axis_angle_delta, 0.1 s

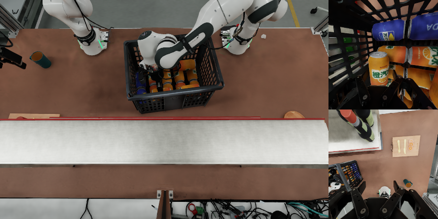R 489 -544 510, -12 4 -99, -7 -100 -3, 89. L 409 -13 124, 34 20 -92, -93 -9 -37, 82. Camera 830 11 1019, -32 -1 -95, 0 100 -1

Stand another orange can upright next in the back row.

left position: 1.4 -0.2 -1.4; rotation: 0.21 -0.84 -0.50 1.9; gripper: 8.2
